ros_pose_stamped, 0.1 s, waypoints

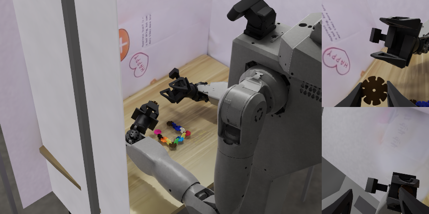R 491 -26 211, 22 85 48, 50 32 -81, 59. L 494 53 174, 31 -95 4, -87 -30 -39, 31. Camera -574 1246 1542, 50 -57 -65, -76 -65 0
right_pose: {position: {x: 0.4907, y: -0.0257, z: 0.2113}, orientation: {x: -0.511, y: -0.039, z: -0.282, w: 0.811}}
right_gripper: {position: 0.0590}
left_pose: {position: {x: 0.4944, y: 0.0528, z: 0.1738}, orientation: {x: 0.468, y: -0.510, z: 0.656, w: 0.301}}
left_gripper: {position: 0.0308}

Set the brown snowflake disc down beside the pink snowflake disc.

right_pose: {position: {x: 0.4948, y: -0.0318, z: 0.2103}, orientation: {x: -0.514, y: -0.039, z: -0.288, w: 0.807}}
right_gripper: {position: 0.0600}
left_pose: {position: {x: 0.4981, y: 0.0643, z: 0.1312}, orientation: {x: 0.582, y: -0.516, z: 0.566, w: 0.275}}
left_gripper: {position: 0.0265}
